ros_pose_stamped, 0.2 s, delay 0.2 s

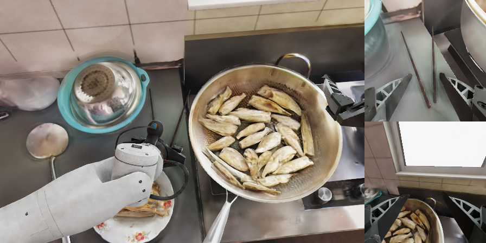R 461 -297 287, 93 27 -24, 27 -96 -2, 82. L 434 67 19, 56 -15 -82, -26 -96 0, 69. Camera 113 21 801, 44 -1 -90, -2 -100 0
right_pose: {position: {x: 0.4606, y: -0.2967, z: 0.2869}, orientation: {x: -0.780, y: -0.102, z: -0.611, w: 0.092}}
right_gripper: {position: 0.0822}
left_pose: {position: {x: 0.4340, y: 0.0673, z: 0.0191}, orientation: {x: 0.945, y: -0.128, z: 0.300, w: 0.039}}
left_gripper: {position: 0.0686}

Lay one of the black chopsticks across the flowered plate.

left_pose: {position: {x: 0.4330, y: 0.0671, z: 0.0092}, orientation: {x: 0.945, y: -0.128, z: 0.299, w: 0.038}}
left_gripper: {position: 0.0682}
